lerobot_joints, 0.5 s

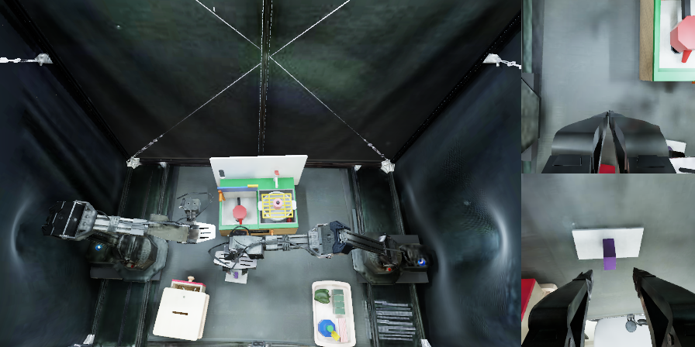R joints 0 45 -36 14 79 95, -66 87 62, -24 0 -97, -10 -99 3, 39. L joints -3 -20 31 16 80 -100, 45 226 185, 27 2 -96, 5 -100 -1, 0. Camera -219 17 1239, 44 -1 -90, 1 -100 2
{"right_j1.pos": 0.2, "right_j2.pos": 45.2, "right_j3.pos": -36.2, "right_j4.pos": 13.7, "right_j5.pos": 79.3, "right_j6.pos": 95.3, "right_grip.pos": 59, "left_j1.pos": -2.7, "left_j2.pos": -19.7, "left_j3.pos": 31.2, "left_j4.pos": 16.4, "left_j5.pos": 80.0, "left_j6.pos": -99.5, "left_grip.pos": 0}

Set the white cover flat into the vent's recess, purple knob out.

{"right_j1.pos": 1.2, "right_j2.pos": 47.5, "right_j3.pos": -33.3, "right_j4.pos": 13.4, "right_j5.pos": 73.1, "right_j6.pos": 94.6, "right_grip.pos": 60, "left_j1.pos": -2.9, "left_j2.pos": -19.5, "left_j3.pos": 30.4, "left_j4.pos": 17.3, "left_j5.pos": 79.9, "left_j6.pos": -99.9, "left_grip.pos": 1}
